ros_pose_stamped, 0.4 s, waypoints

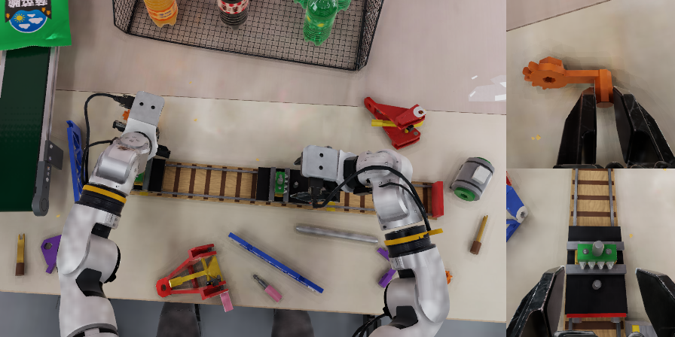R 329 -101 86, 4 71 -71, 100 -5 0, 54. L 436 183 20, 57 3 -82, -21 -96 -18, 12. Camera 139 -29 850, 26 1 -97, 3 -100 0
right_pose: {position: {x: 0.3288, y: -0.1012, z: 0.0855}, orientation: {x: -0.670, y: -0.636, z: -0.280, w: 0.262}}
right_gripper: {position: 0.0537}
left_pose: {position: {x: 0.4358, y: 0.1833, z: 0.0199}, orientation: {x: -0.945, y: 0.127, z: -0.296, w: 0.055}}
left_gripper: {position: 0.0123}

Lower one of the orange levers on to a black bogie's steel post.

right_pose: {position: {x: 0.3286, y: -0.1012, z: 0.0853}, orientation: {x: -0.670, y: -0.635, z: -0.279, w: 0.262}}
right_gripper: {position: 0.0539}
left_pose: {position: {x: 0.4351, y: 0.1839, z: 0.0433}, orientation: {x: -0.946, y: 0.127, z: -0.295, w: 0.051}}
left_gripper: {position: 0.0000}
